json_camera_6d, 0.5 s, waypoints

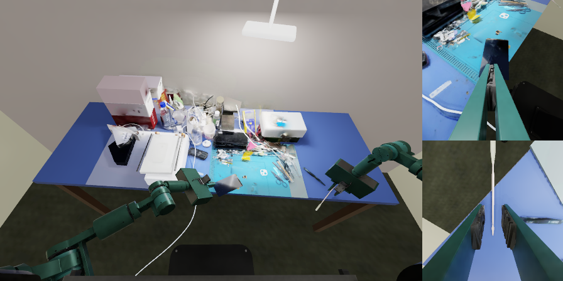R 565 230 840, -2 62 78, -66 -60 46, 23. L 4 200 828, 61 15 78, 52 67 -54, 0. Base. Camera 857, 0 -62 -79
{"right": {"position": [0.565, 0.230, 0.840], "rotation": [-0.753, 0.506, -0.421, -0.658, -0.595, 0.461], "gripper": 0.023}, "left": {"position": [0.004, 0.200, 0.828], "rotation": [0.598, -0.731, -0.328, 0.518, 0.665, -0.538], "gripper": 0.000}, "base": [0.000, 0.000, 0.000]}

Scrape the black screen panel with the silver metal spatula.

{"right": {"position": [0.567, 0.246, 0.863], "rotation": [-0.753, 0.517, -0.407, -0.658, -0.597, 0.459], "gripper": 0.022}, "left": {"position": [0.018, 0.201, 0.845], "rotation": [0.600, -0.728, -0.332, 0.514, 0.669, -0.537], "gripper": 0.000}, "base": [0.000, 0.000, 0.000]}
